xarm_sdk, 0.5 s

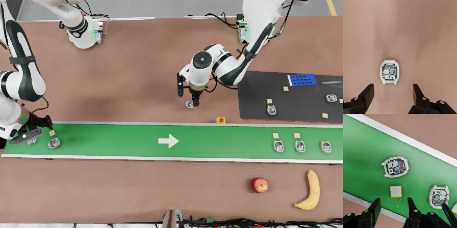R 607 -579 143, 0 -2 -100, 42 -91 2, 49. L 420 127 66, -2 1 -100, -100 -3 2, 67. Camera 859 22 1055, -33 -1 -94, 0 100 -2
right.set_servo_cartesian([607.1, -579.4, 142.7, 179.0, 0.2, 24.7])
right.set_gripper_position(462)
left.set_servo_cartesian([420.1, 127.5, 66.2, 179.1, 0.6, -88.4])
left.set_gripper_position(633)

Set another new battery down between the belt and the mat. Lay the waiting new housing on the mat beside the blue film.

right.set_servo_cartesian([609.6, -579.1, 139.8, 179.9, -0.2, 26.3])
right.set_gripper_position(465)
left.set_servo_cartesian([433.1, 115.9, 57.8, 180.0, 0.1, -89.5])
left.set_gripper_position(627)
